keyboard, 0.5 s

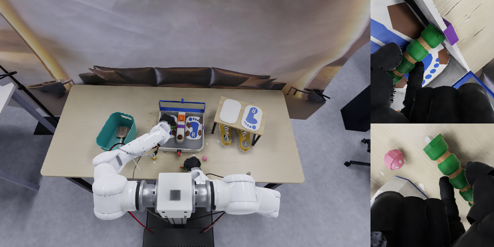R 55 1259 398, 1 100 -1, -5 -1 -100, 21, tips -40 -132 195, -19 -154 192, -42 -128 96, -29 -131 86, -8 -124 84. L -108 1236 671, 0 100 0, 5 0 100, 21, tips -11 139 198, -9 162 183, -28 134 93, -16 135 89, 2 128 78. Camera 1279, 1 87 49, 100 -1 0

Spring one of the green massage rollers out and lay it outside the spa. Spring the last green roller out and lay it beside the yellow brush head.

R> f5 z16 L> x21
